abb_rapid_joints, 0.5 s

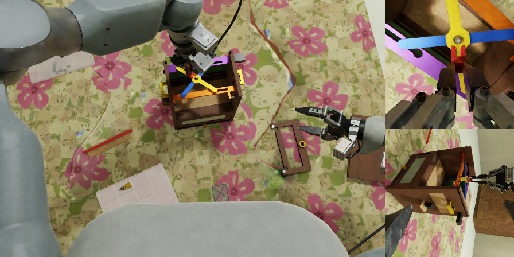R joints 0 11 -86 85 -57 35 49, 354 -266 306, 31 88 -35, 19 30 93, 101. L joints -28 -78 93 -67 -23 6 60, 512 7 263, -6 -6 -100, -73 69 0, 9. Camera 97 6 1200, 26 0 -97, -2 -100 0
T_ROB_R: MoveAbsJ [0.2,10.9,-86.2,84.6,-56.8,34.9,49.2], vmax, fine, tool0;
T_ROB_R: g_MoveTo 101.1;
T_ROB_L: MoveAbsJ [-28.2,-78.3,92.9,-67.4,-22.6,5.6,59.7], vmax, fine, tool0;
T_ROB_L: g_MoveTo 9.0;

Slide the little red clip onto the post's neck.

T_ROB_R: g_MoveTo 101.2;
T_ROB_L: MoveAbsJ [-27.2,-78.1,91.0,-68.3,-21.2,7.1,60.4], vmax, fine, tool0;
T_ROB_L: g_MoveTo 0.0;
